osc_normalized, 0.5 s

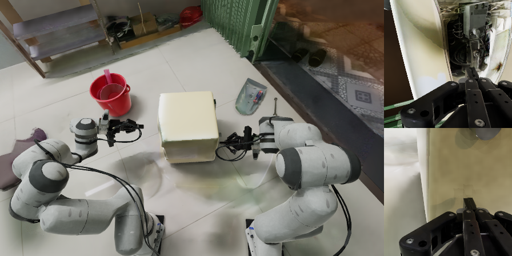R 435 -90 152, 16 91 -38, 99 -13 10, 0. L 487 365 226, 20 -93 -31, 2 32 -95, 0. Camera -111 41 1218, 52 4 -86, 4 -100 -2

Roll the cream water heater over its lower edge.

[0.025, -0.033, 0.004, 0.007, 0.005, -0.007, 0.99, 0.000, 0.000, 0.000, 0.000, 0.000, 0.000, 0.99]
